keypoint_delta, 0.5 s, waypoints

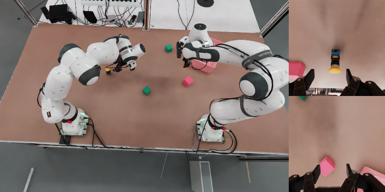R 331 977 696, 0 100 0, 2 0 100, 62. L -237 1099 738, -68 73 3, -2 2 -100, 70. Camera 1199, 2 92 39, 100 -2 0

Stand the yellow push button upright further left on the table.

R500500500499501496498501505 L503489494496495500496499491
